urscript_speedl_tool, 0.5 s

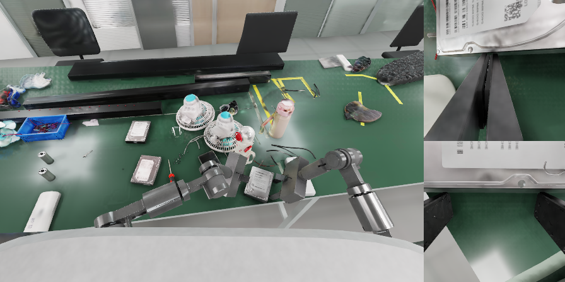R 277 802 390, -33 93 14, 37 -1 93, 74. L 155 794 439, 51 80 33, -31 53 -79, 0. Base. Head 0 52. Camera 821, 1 77 63, 100 -1 0

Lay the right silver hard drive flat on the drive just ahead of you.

speedl(in_tool([0.006, -0.006, -0.015, 0.01, -0.03, 0.01]), a=5) # right
rq_move(59) # right
speedl(in_tool([0.011, -0.001, -0.015, -0.02, -0.03, 0.00]), a=5) # left
rq_move(255) # left
set_base([0.000, 0.000, 0.000])
set_head([0.00, 0.00])
